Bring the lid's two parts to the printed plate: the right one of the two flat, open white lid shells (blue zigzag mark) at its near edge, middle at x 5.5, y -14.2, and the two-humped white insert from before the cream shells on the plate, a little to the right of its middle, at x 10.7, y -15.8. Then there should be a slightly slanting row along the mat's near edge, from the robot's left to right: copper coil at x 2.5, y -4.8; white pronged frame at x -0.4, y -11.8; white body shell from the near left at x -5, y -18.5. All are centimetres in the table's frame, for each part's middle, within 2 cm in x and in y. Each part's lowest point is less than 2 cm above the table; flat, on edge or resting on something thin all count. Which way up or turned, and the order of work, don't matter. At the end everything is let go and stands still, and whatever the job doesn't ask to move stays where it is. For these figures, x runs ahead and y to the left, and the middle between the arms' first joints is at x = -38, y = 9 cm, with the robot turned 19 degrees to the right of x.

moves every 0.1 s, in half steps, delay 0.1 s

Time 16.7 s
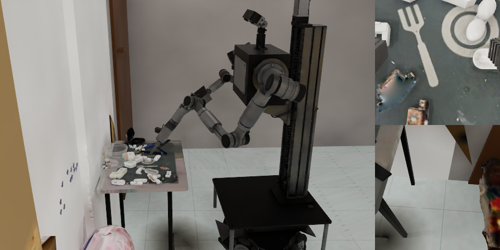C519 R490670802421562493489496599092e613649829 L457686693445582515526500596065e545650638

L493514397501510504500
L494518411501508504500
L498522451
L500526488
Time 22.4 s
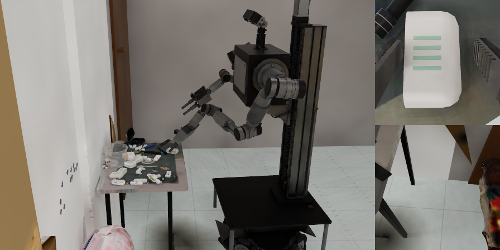C519 R490670802421562493489496599092e613649829 L478703736446581524542500591046e559648659

hold
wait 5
L500464500
Re500500500 L500464500e490494500
L500454500
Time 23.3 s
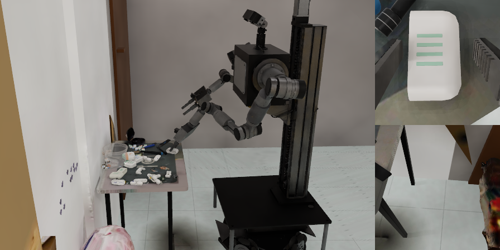C519 R490670802421562493489496599092e613649829 L478699736446581524542500591046e558648659

L475442458500500500519
L449446421500500500519
L435476395498498498529
L427496386499496496519
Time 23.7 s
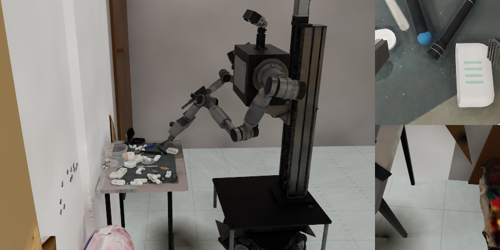C519 R490670802421562493489496599092e613649829 L471689725447581525542500591069e554648655

L427500382496492491510e460496457
L427498384495488487500e450480465
L427498386495486487500
L425496385495486487500
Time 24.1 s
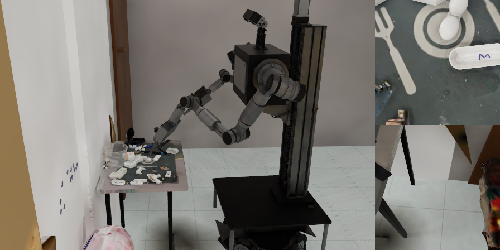C519 R490670802421562493489496599092e613649829 L455689700451585519535499594083e544647645

L434508399496490489500
L443520412496492491500
L469524451497496495500
L491522488
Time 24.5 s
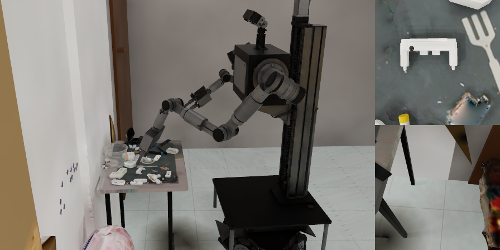C519 R490670802421562493489496599092e613649829 L443692679458590512528500596083e535641638

L500518500
L500512500
L500506500
hold
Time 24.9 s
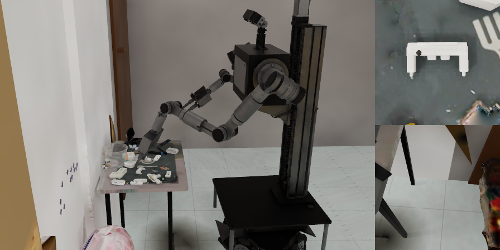C519 R490670802421562493489496599092e613649829 L442695678458590512528500596083e534641637

hold
hold
hold
L500512500500500500484
L500524498500500500484
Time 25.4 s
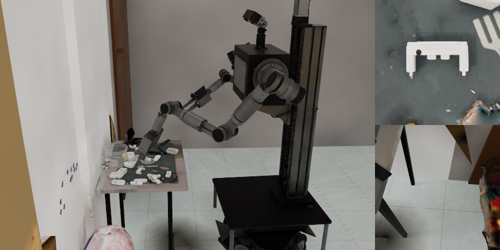C519 R490670802421562493489496599092e613649829 L442695679458590512528500596079e535641637

L502530498500500500492
L502532500
L500526500
L500520498
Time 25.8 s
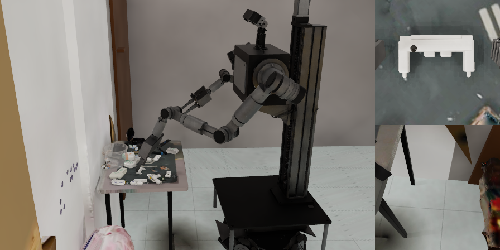C519 R490670802421562493489496599092e613649829 L442701679458590513529500596069e536642637

L500512500
L500508500
hold
hold
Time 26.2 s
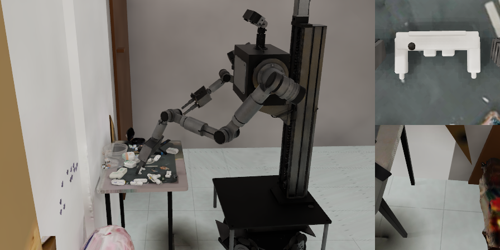C519 R490670802421562493489496599092e613649829 L442704678458590513529500596068e536643636

hold
hold
L500500500500500500475
L500500500500500500474
L500500500500500500485
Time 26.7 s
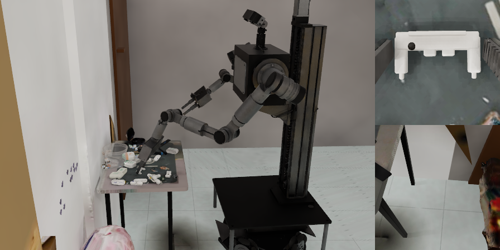C519 R490670802421562493489496599092e613649829 L442704678458590513529500596056e536643636

L500500500500500500490
L500500500500500500490
L500500500500500500490
L500480500
L500462500
L500454500
